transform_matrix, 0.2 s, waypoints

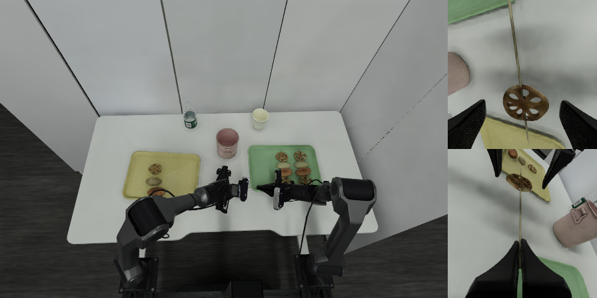R 293 -136 65, 31 86 -40, 80 -1 60, 1. L 294 15 73, 42 -1 -91, -89 17 -42, 85. Camera -96 30 1034, 50 -2 -86, -2 -100 2
right matrix: -0.507 0.803 0.314 0.293 0.510 -0.014 0.860 -0.136 0.695 0.596 -0.402 0.065; gripper: 0.001
left matrix: -0.155 -0.893 0.422 0.294 -0.986 0.166 -0.010 0.015 -0.061 -0.417 -0.907 0.073; gripper: 0.085

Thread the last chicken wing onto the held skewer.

right matrix: -0.505 0.807 0.306 0.294 0.499 -0.016 0.867 -0.136 0.704 0.590 -0.394 0.067; gripper: 0.000
left matrix: -0.146 -0.945 0.294 0.291 -0.988 0.151 -0.004 0.056 -0.041 -0.291 -0.956 0.095; gripper: 0.087
